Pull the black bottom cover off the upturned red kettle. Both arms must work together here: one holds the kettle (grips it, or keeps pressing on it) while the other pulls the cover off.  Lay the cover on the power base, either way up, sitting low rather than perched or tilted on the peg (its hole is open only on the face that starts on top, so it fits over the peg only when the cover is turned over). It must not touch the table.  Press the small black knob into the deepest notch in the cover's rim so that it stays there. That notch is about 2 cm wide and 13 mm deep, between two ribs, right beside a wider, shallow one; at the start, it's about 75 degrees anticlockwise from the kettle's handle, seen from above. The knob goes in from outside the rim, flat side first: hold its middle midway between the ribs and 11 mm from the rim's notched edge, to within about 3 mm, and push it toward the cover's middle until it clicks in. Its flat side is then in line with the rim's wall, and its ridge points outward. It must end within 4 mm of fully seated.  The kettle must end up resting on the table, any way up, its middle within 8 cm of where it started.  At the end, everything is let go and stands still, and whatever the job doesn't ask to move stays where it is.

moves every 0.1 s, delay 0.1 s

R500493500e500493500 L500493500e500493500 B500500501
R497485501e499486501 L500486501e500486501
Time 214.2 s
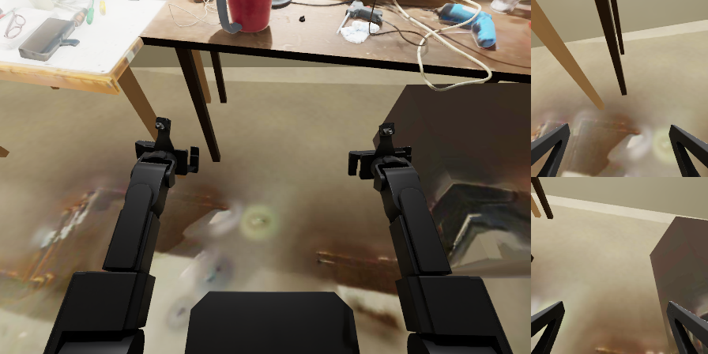C560 R572635344510555583599486498099e576608227 L437631348494553585599516497099e428607230

R497478501e499479501 L500479501e500479501
R498473501e499474500 L500474500e500473501
R498469501e499470500 L500470500e500469500
R498464501e499466500 L500466500e500465501
R498461501e499462500 L500461501e500462501
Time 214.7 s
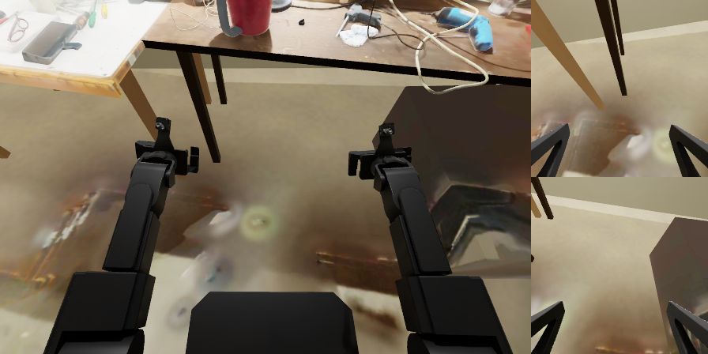C560 R572633347509556582599486499099e577607231 L437629350493553584599516498099e429606233

R499456502e498458500 L501458501e501458500
R499455502e498454500 L500458501e501454500
R499455503e498450500 L499458501e501450500
R500455503e498446500 L498458502e502446500
R499456503e497442500 L499458502e503443500
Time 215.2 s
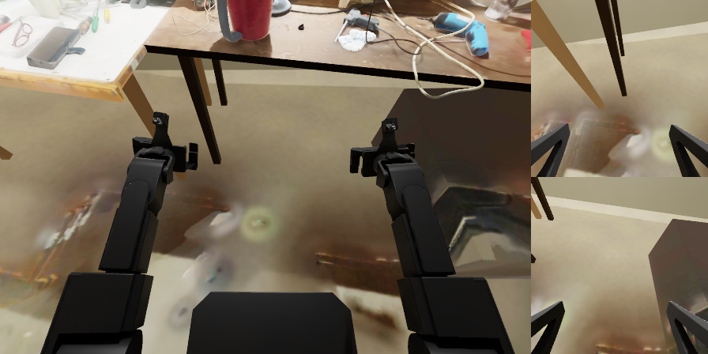C559 R572628349509557582599486499099e578606233 L438624351492553584599516499099e429605234

R498456502e496439499 L500457502e505439500
R498455502e495435499 L500456503e506435499
R498461503e493438499 L499462503e507439499
R498468503e492442499 L499469504e508442499
R498467503e492438499 L499468503e509438499
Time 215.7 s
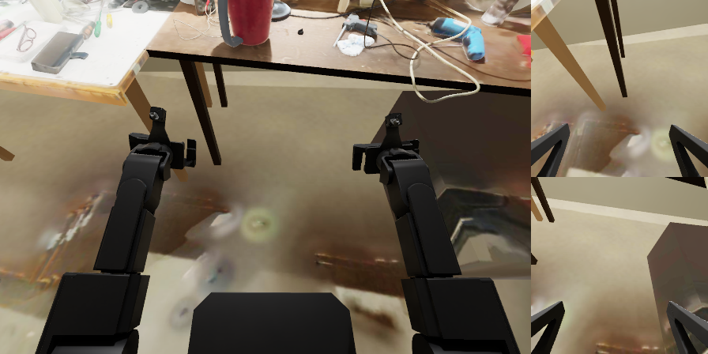C559 R573625347510556582599486498099e579607231 L438621351494553585599516497099e427605234

R498471502e492441499 L499471502e509441499
R498467502e492437499 L499467503e509437499
R498470502e492440499 L499470502e509440499
R498466503e492436499 L499466503e509436499
R499469502e492439499 L499469503e509439499
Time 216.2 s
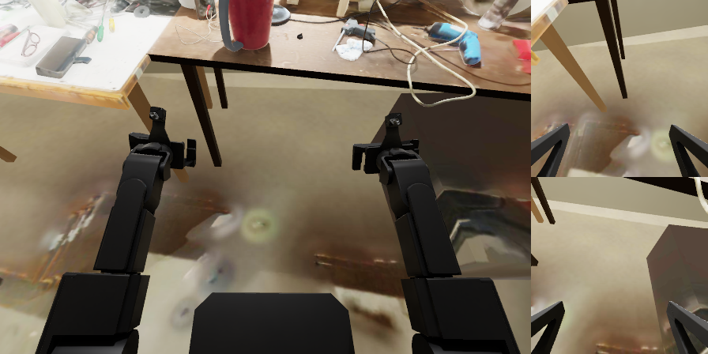C560 R572624347509556582599486499099e579606231 L437621349493553584599516499099e427605232

R499471503e492442499 L499471503e509442499
R499467503e491438499 L499468503e509438499
R499471502e492441499 L499471502e509441499
R499466502e492437499 L499467503e509437499
R499470502e491440499 L499471502e509440499
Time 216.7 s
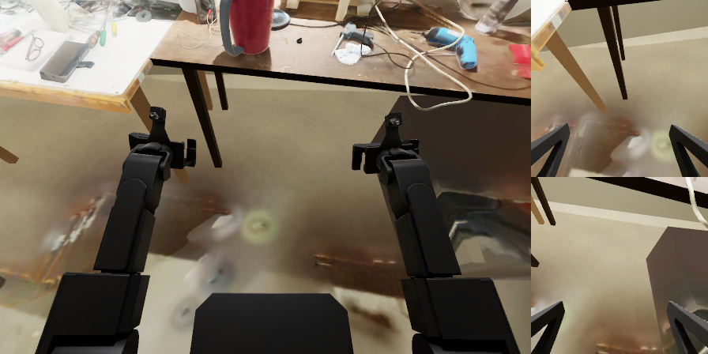C560 R574626346509556582599486499099e581608229 L439623348493553584599516499099e429607231

R499470503e491441499 L499471503e509441499
R499474502e492444499 L499475502e509444499
R499477502e492447499 L499477502e509447499
R499480501e492450499 L499480501e509450499
R499483501e492453499 L499484501e509453499
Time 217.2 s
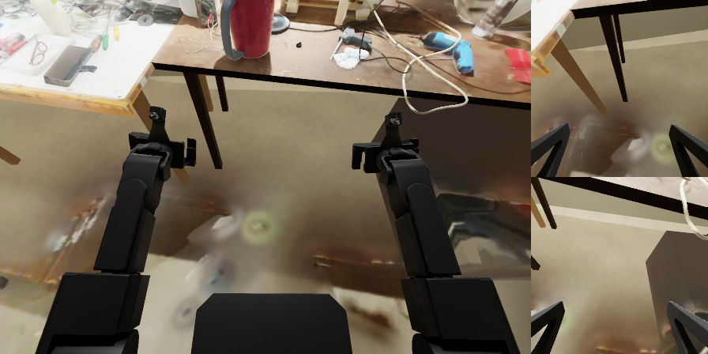C559 R573626348509554583599486499099e580607231 L439622350493552585599516498099e429606233

R499484501e492456499 L499485500e508456499
R499484501e493459499 L498485500e507459499
R499484500e493461499 L499483500e507462499
R498483500e493464499 L500483500e507465499
R497483500e494467499 L501484500e506468499
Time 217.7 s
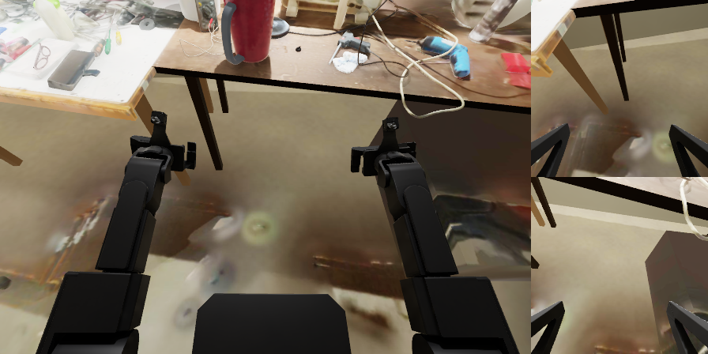C559 R574632354509555583599485499099e581610237 L439629356492552585599517498099e430609238

R497484500e495470499 L502484500e505470499
R499484500e496473499 L501484500e504473499
R500483500e497475499 L500483500e503475499
R501483500e498478499 L500483499e501478499
R502483500e500481499 L500483500e500481500
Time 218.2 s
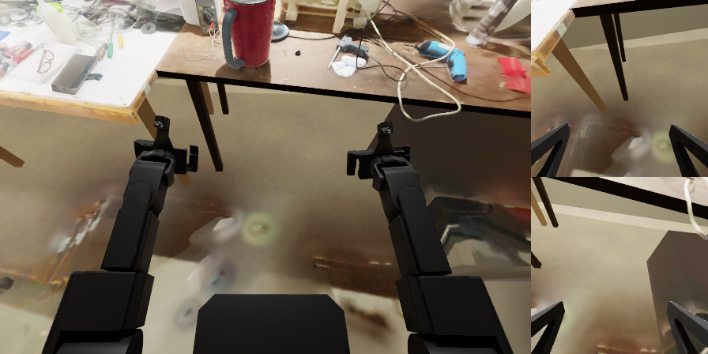C560 R570633346508555583599486500099e577608229 L437629348493553585599516498099e428607231

R502485500e500484499 L500485501e500484500
R502488500e500487500 L500488501e500487500
R502491500e500490500 L500491500e500490500
R502493500 L500494500
R502495501 L500496501
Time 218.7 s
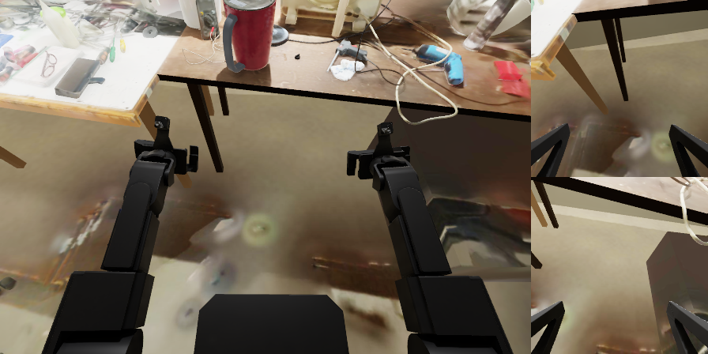C560 R572635347507556583599486501099e580610231 L438632348492553584599516499099e432609231

R502496502 L500498501
R502497501 L500498501
R502497501 L500498501
R502497501 L500498501
R502497501
R502498501
R502499500
hold
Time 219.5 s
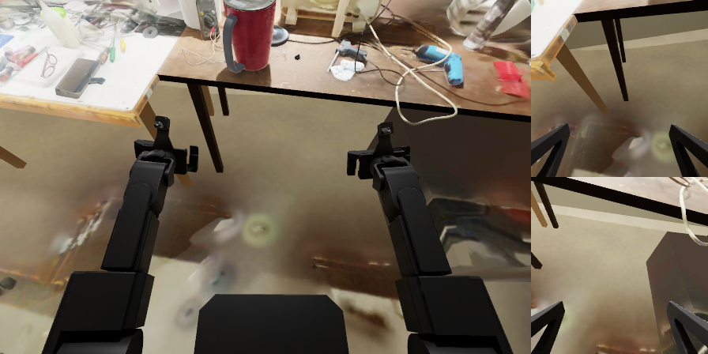C560 R572635348507555583599486501099e580610230 L438632349492553584599516499099e431609230

hold
hold
R493481490498494500485 L505484484500505499460
R486465479496489501485 L509468469500510497460
R485447474500487500493 L507455460502512498471
R486446472500486499500 L502453460503511499491
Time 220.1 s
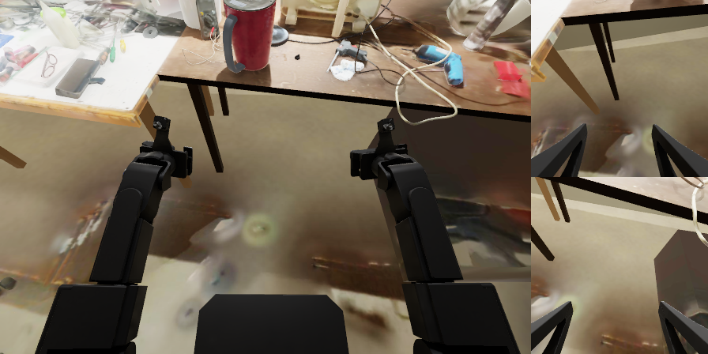C560 R568627341497561579598489513083e584609228 L443624339504555584599511487054e428608224

R483448472499486500500 L506450462503511498500
R484448473499486499500 L508451461503511498500
R484448473500486499500 L507452461503511499500
R485449472500486499500 L507454460502512499500
R485449472499487499500 L508454461502512499500
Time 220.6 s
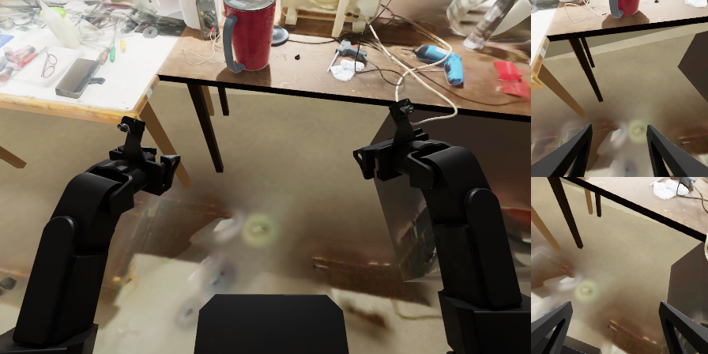C560 R558605327476566571592493538084e593606226 L448604320526553581594504467054e417602210

R485448474499487499500 L507455461503511499500
R484445476501486500500 L509455460503512498500
R485443478502486500500e535478526 L509457459502512499500
R485446476501487499500e539473531 L508456460502512500500
R483449474500485496500 L510456459502512499500
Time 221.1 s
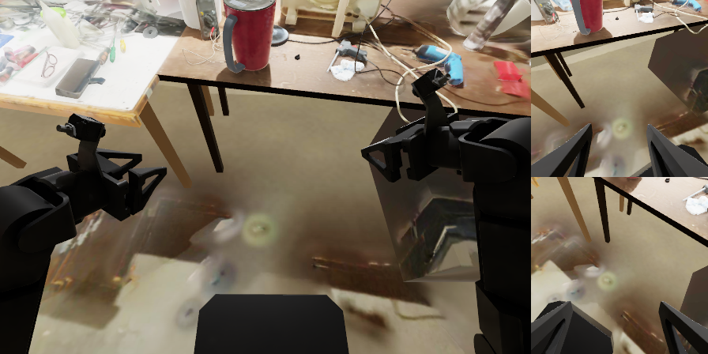C560 R552583314461570559583499556084e604599233 L453584301546550574586498448054e406594200

R482459479501488499500 L505473475502507501500
R489472486503491498500e532468522 L501489491502502502500
R492484488501493498500e525474514 Le505503499
R495488491500495497500 Le507505499
R494488492500495499500
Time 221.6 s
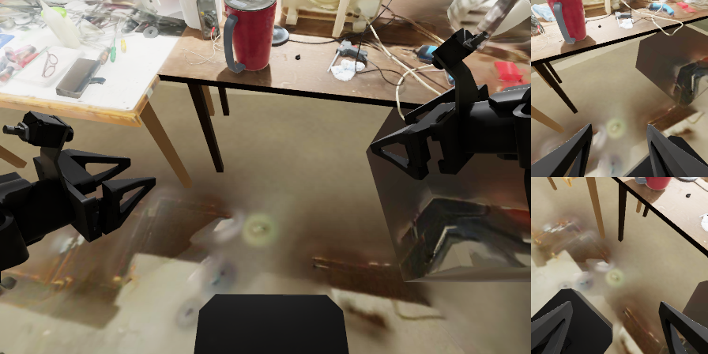C560 R547571308453571553575500566084e618586243 L455577294550550571582500442054e401589197

R494490493501496500500e518478510
R496491494501497499500e522472509
R499493492500496496500
R495491493500496499500
R494492494500497499500e514478509
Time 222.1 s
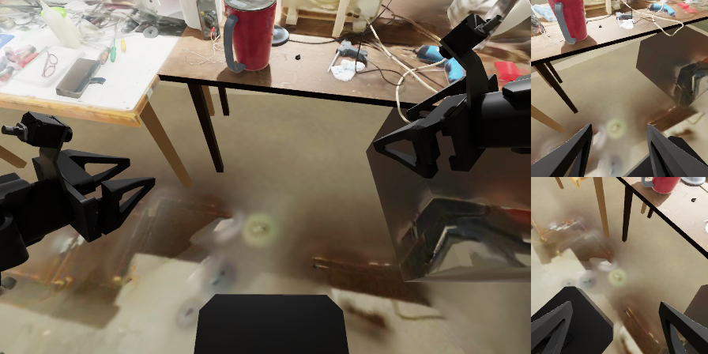C560 R546567306451571550572501569084e624579247 L455577294550549571582500443054e402590197

R495494496e514479507 Le506504500
R501498495501497496500 Le506504500
R498500496
R497500496
R498500497
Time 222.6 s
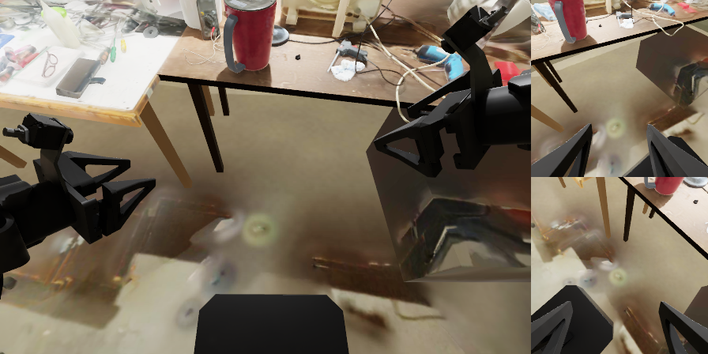C560 R546566305451571550571500570084e627575249 L455578294550549571582500443054e404591196

R498500497
R498500497
R499499498
hold
hold
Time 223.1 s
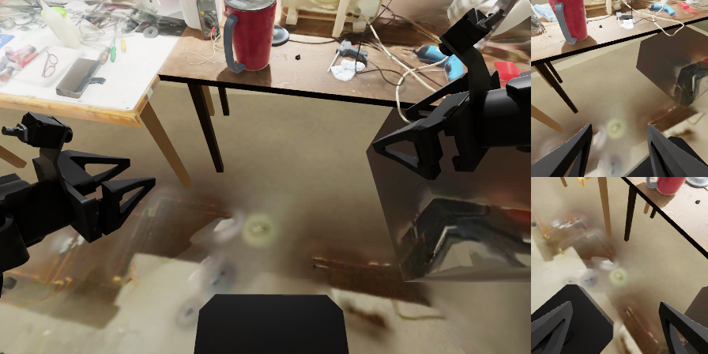C560 R545566305450571549571500571084e627575250 L455577294550549571582500443054e404591197

hold
B505500500
B510501500
B515501500
B519501500
B521501500
B521501500
B521502500
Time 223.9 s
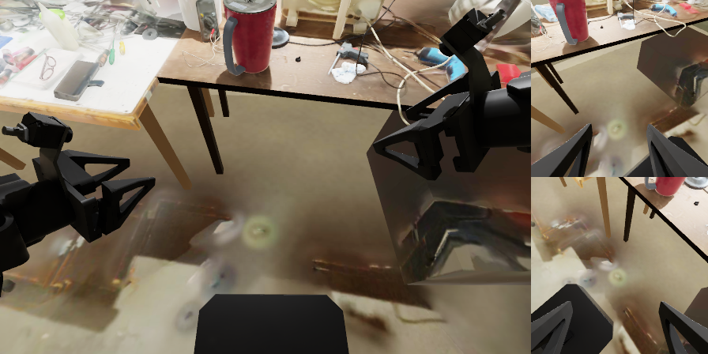C559 R546563310451571550571500571084e628572254 L456575300550549571582500443054e404589203

B521502500
B521502500
B521502500
B521502500
B521502500
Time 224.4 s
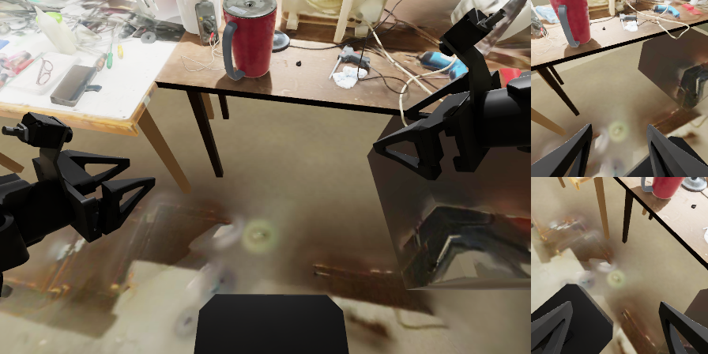C560 R545563307451571550571500570084e627572251 L455575298550549571582500442054e403589201

B520502500
B520502500
B520502500
B520502500
B521502500
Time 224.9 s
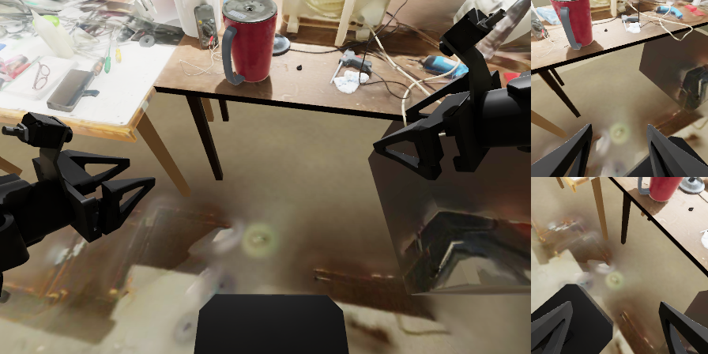C559 R544562307451571550571500570084e626571251 L454574298550549571582500442054e402588201

B521502500
B521502500
B521503500
B521503500
B521503500
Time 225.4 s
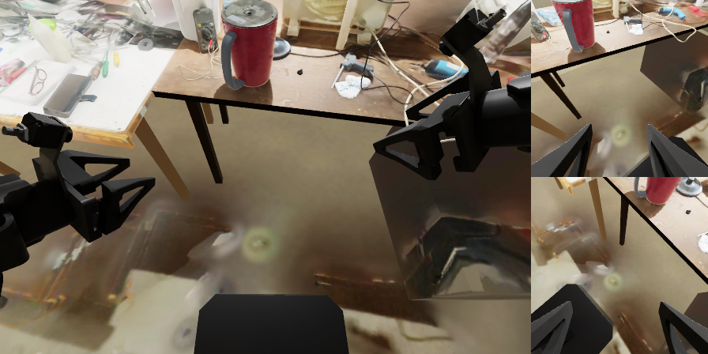C559 R546565309451571550572500570084e627574252 L455577299551549571581500442054e403591203

B521502500
B521502500
B521502500
B520502500
B520502500
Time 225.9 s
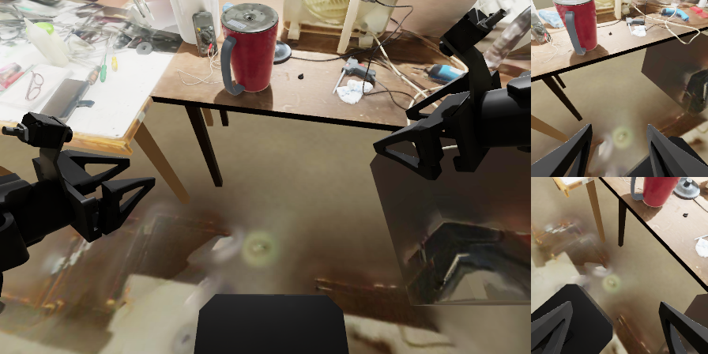C559 R543564306451571550571500570084e625572250 L453575297550549571582500442054e401589200

B520502500
B520502500
B521502500
B521502500
B521502500
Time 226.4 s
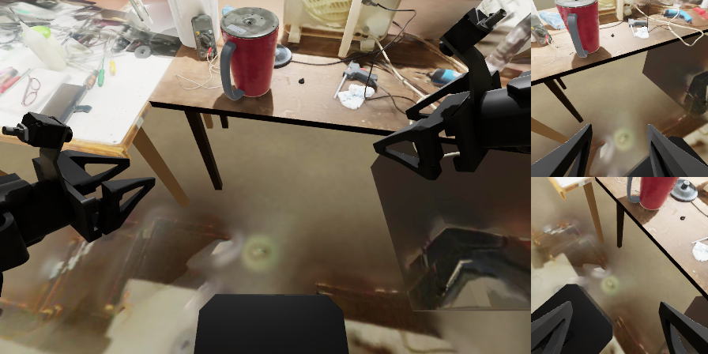C559 R545562310451571550572500570084e626571253 L455573301551549571581500442054e402587204

B521503500
B521503500
B521503500
B521502500
B521502500
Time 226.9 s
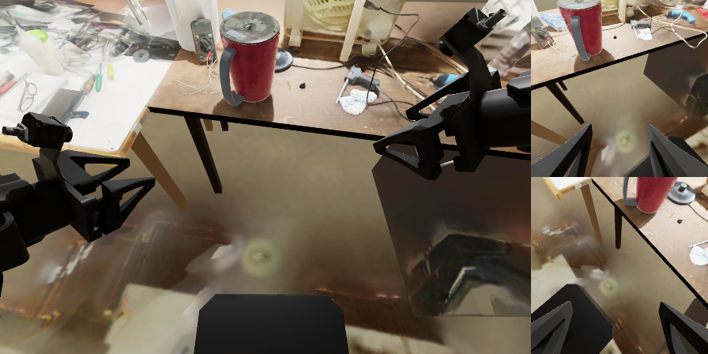C559 R544563307451571550571500570084e625571250 L453574297551549571581500442054e401588201

B520502500
B520502500
B520502500
B520502500
B521502500
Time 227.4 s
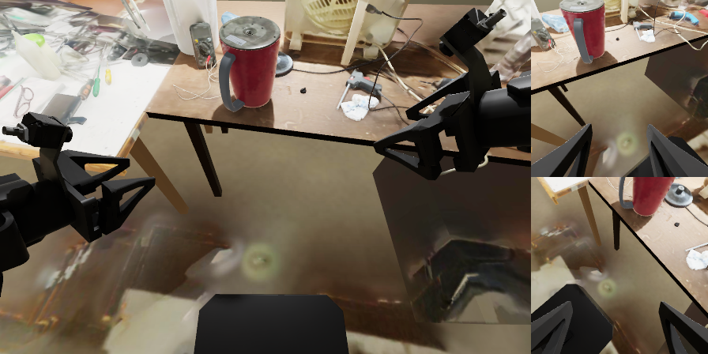C560 R543563306451571550571500570084e625572250 L453574297551549571581500442054e400588200

B521502500
B521502500
B521502500
B521503500
B521503500
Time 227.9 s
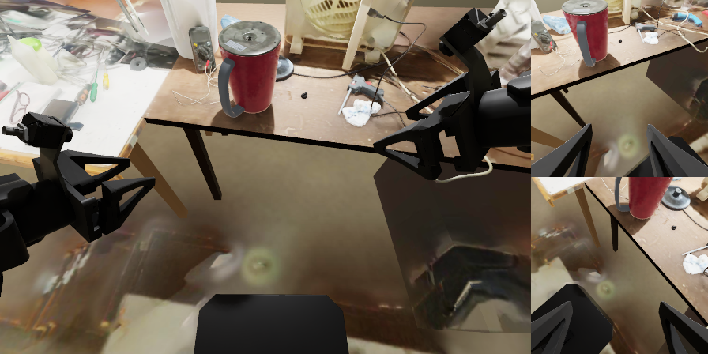C559 R542558310451571550571500570084e624567253 L452570300550549571582500442054e400584203

B521503500
B521502500
B521502500
B520502500
B520502500
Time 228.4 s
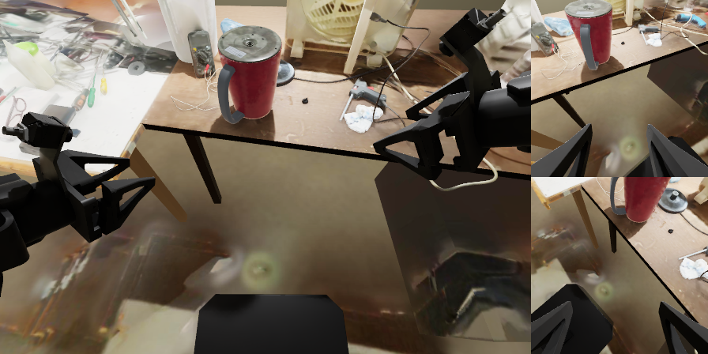C559 R545563308451571550571500570084e626572251 L455575298550549571582500442054e402589201

B520502500
B520502500
B521502500
B521502500
B521502500
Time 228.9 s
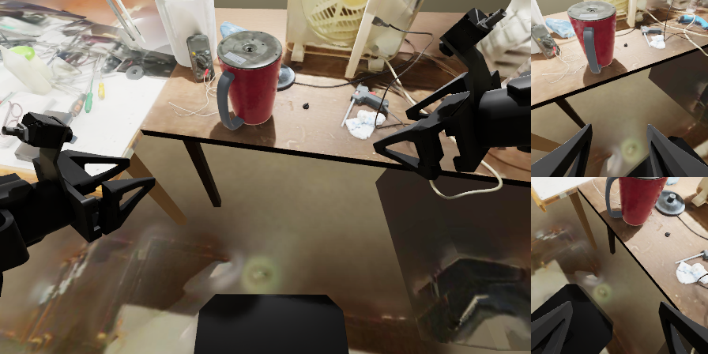C559 R544564306451571550571500570084e625573249 L453576297551549571581500442054e401590200

B521502500
B521503500
B521503500
B521503500
B521502500
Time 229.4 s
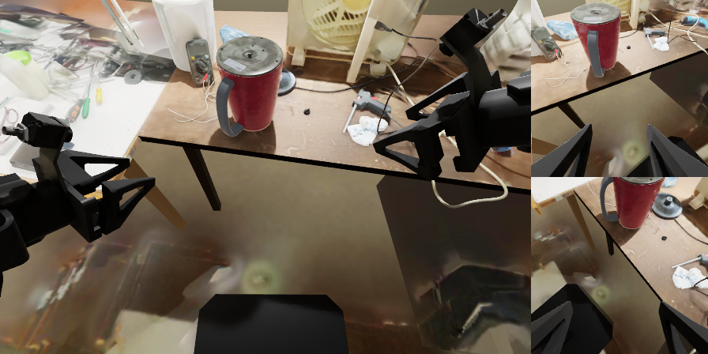C559 R541562306451571550571500570084e623570250 L451573297550549571582500442054e399587200

B520502500
B520502500
B520502500
B521502500
B521502500
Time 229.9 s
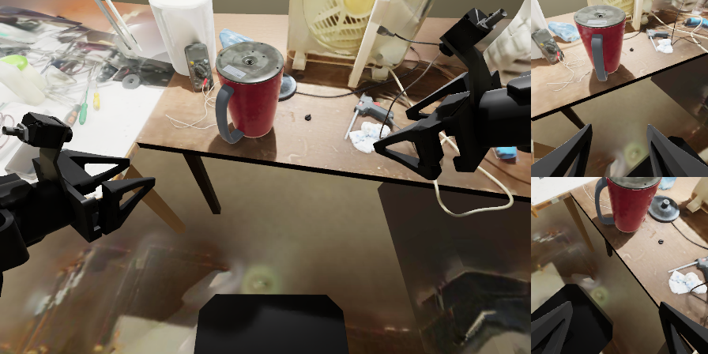C559 R545563308451571550572500570084e626571251 L455574300551549570581500441054e402588203

B521502500
B521502500
B521502500
B520502500
B520502500
